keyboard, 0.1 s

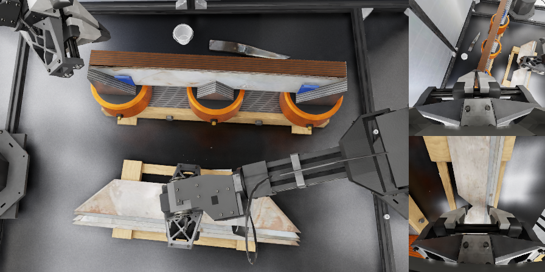R -45 765 49, -2 100 -3, -9 -3 -100, 55. L -176 542 323, 61 76 24, 28 8 -96, 0. Camera 805, -1 97 26, 100 1 0

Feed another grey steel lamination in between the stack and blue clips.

-
